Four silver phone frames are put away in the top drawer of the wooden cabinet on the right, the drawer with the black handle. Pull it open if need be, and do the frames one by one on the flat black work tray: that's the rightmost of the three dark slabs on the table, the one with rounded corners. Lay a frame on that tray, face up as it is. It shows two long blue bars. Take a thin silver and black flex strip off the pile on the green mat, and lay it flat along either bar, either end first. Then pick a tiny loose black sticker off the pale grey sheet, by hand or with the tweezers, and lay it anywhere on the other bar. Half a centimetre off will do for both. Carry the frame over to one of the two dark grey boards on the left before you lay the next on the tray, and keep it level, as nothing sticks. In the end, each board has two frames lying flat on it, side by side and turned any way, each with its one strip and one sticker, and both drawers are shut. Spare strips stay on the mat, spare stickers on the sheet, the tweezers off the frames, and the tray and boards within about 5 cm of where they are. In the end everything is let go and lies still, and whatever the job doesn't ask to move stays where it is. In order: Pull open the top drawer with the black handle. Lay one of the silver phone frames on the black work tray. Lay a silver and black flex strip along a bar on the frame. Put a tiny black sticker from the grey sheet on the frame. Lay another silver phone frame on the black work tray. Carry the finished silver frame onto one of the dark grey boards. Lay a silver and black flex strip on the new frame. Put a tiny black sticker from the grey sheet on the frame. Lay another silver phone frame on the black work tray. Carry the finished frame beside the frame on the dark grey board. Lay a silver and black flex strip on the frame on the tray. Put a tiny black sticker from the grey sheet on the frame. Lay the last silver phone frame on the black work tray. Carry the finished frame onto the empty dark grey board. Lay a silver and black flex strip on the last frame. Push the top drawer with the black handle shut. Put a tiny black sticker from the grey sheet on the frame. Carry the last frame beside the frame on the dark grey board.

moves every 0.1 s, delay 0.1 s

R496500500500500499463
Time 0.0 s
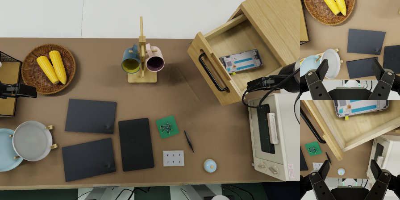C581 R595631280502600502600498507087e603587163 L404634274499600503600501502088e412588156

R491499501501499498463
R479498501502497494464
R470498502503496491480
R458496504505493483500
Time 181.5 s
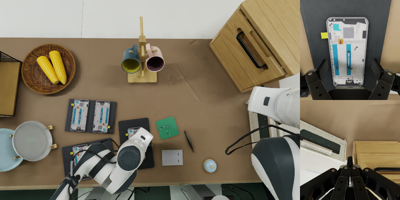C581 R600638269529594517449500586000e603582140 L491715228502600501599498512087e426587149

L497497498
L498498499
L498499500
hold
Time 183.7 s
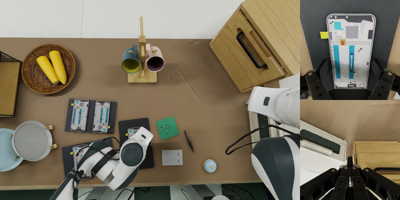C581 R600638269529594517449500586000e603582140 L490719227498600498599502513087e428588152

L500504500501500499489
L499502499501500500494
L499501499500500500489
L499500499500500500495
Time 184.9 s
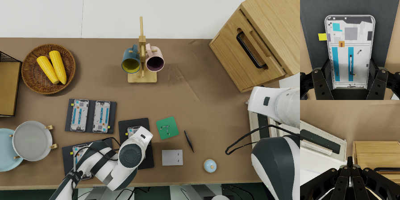C581 R600638269529594517449500586000e603582140 L490717229500600501599500513076e427588150

L452462477498499500490
L436473469498498499490
L423483462497497499490
L416488459497496499490
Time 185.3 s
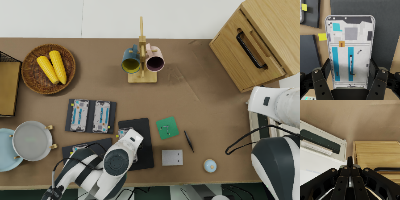C581 R600638269529594517449500586000e603582140 L477709226499600502599501515076e421585139

L424494460498497499490
L434498463498498498490
L456510470
L473520478
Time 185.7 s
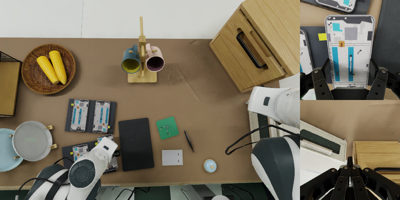C581 R600638269529594517449500586000e603582140 L452710216497600500598503520076e414585124

L489520487
L498518494
L502510498
L504504501
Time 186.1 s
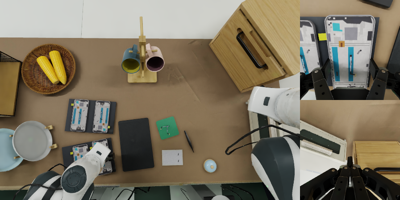C581 R600638269529594517449500586000e603582140 L448716213497600500598502520076e412585121

L504500502
L504498502
L504498502
L504498502
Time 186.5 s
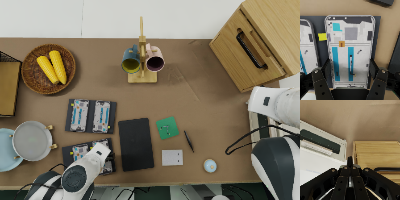C581 R600638269529594517449500586000e603582140 L449717213498600500598502520076e413585122

L503498502
L502498502
L502498502
L502498502
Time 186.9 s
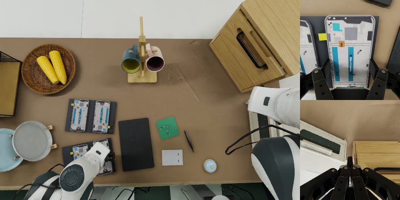C581 R600638269529594517449500586000e603582140 L449716213500600500598500519076e413585122

hold
hold
hold
hold
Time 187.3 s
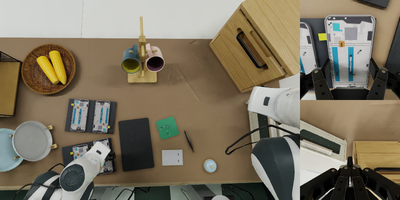C581 R600638269529594517449500586000e603582140 L450716214500600500598500519076e413585122

hold
hold
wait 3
L500501498
L500502499
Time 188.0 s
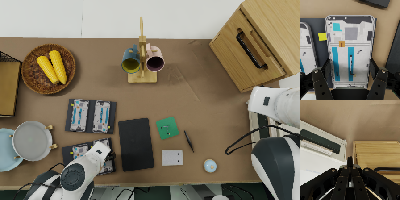C581 R600638269529594517449500586000e603582140 L450716214500600500598500519076e413585123

L500504500
L500506500
L500506501
L501506502
L501505502
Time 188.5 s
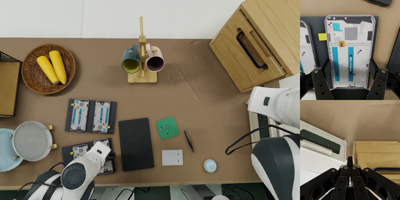C581 R600638269529594517449500586000e603582140 L449717213500600498598501519076e413585123

L501505503
L501505503
L501504504
L502504504503499500514
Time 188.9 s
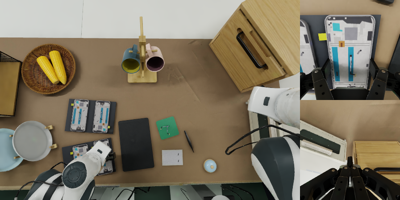C581 R600638269529594517449500586000e603582140 L449718212499600497598501519076e414585124

L502503505503499500512
L502503505503499499512
L501503505
L501498504
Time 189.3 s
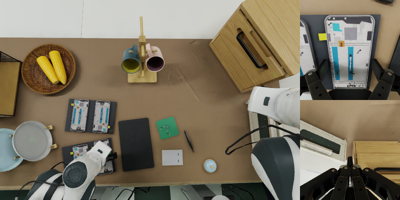C581 R600638269529594517449500586000e603582140 L449718213499600498598501519088e414585125

L501493502
L499479501
L498465500
L484453497
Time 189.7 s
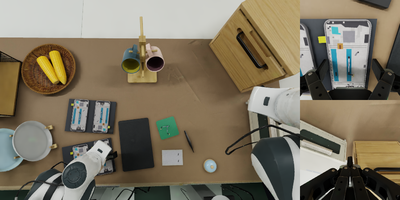C581 R600638269529594517449500586000e603582140 L450716215500600500598500519088e413585122

L471447493
L459452491
L453459489
L459471489
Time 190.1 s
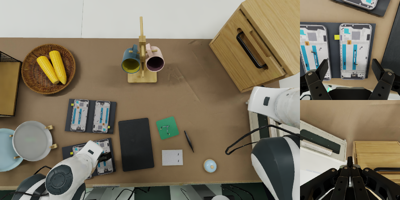C581 R600638269529594517449500586000e603582140 L444704215501600500598499521088e411586113

L467481489500503502500
L478490489500503502500
L485497490499503503500
L488500491499503502500
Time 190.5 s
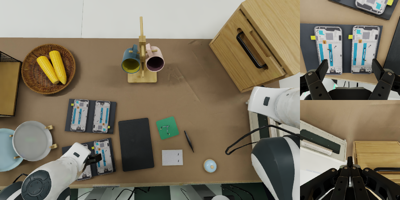C581 R600638269529594517449500586000e603582140 L437697214502600501598498522088e409589106

L489501491499503502500
L489501492499503502500
L490500492499503502500
L492500493
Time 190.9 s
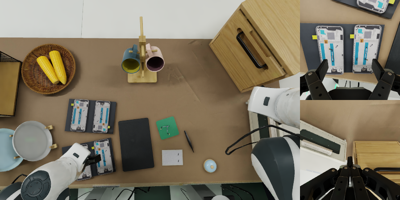C581 R600638269529594517449500586000e603582140 L436698214501600500598499521088e408589105

L496499495
L499499496
L501499498
L502500499
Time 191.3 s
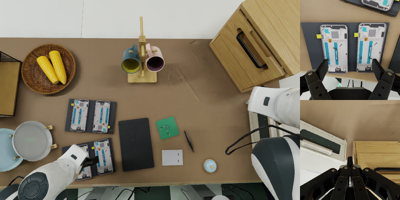C581 R600638269529594517449500586000e603582140 L434697212500600500598500519088e408589104

L502500500
hold
hold
hold
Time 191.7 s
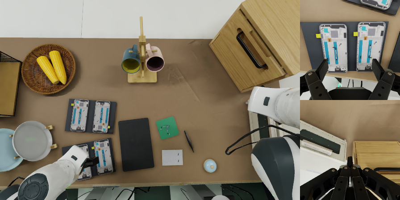C581 R600638269529594517449500586000e603582140 L434697212500600500598500519088e407590103

hold
R497496499500500500540 L496497499
R494492497500500500540 L492494498
R491489495500500500540 L482485494
R489486493500501500540 L473477491
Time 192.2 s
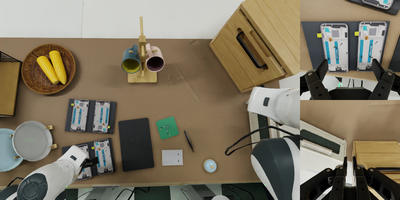C581 R600637269529594518449499586021e603582139 L433697211500600499598500519088e407590102

R492489494499501500540 L473476491
R495492495499502500540 L475477493
R497495498499502500536 L483484496
R498497499499502500523 L490491498
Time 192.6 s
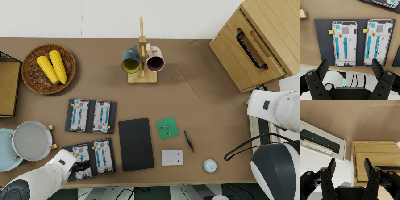C581 R598635268529594519448499585071e603582138 L427691209500600499598500519088e405593097

R498498499498502500510 L494496500
R498498499 L496499501
R498498500 L496500501
R498499502 L498500501
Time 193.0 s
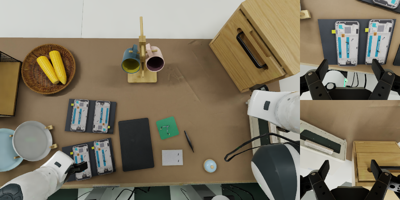C581 R598634267529594518448499586088e603582138 L425690208500600500598500519088e405594094

R498500503
R499501503
R500502503
hold
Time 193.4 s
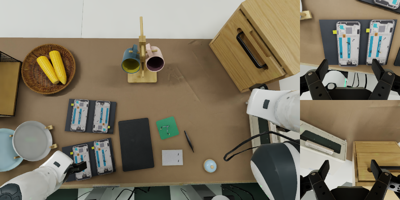C581 R597634267530594517449500586088e603582139 L424690208500600500598500519088e405594094

hold
hold
hold
hold
